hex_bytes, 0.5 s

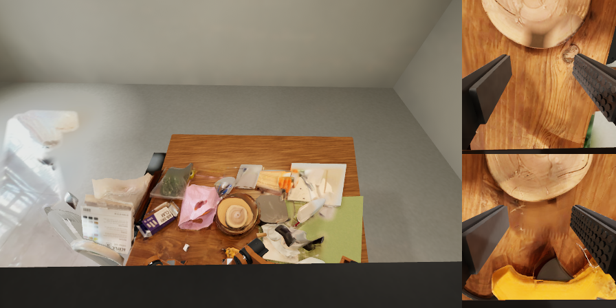R -33 1067 167, -20 98 0, -1 -1 100, 58. L -181 1071 161, 19 98 0, 1 0 -100, 60. Base. Camera 1116, 0 78 62, 100 0 0

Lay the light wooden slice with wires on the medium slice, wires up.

7EB8048588008008002D47FD7F78538008008002C6800800800
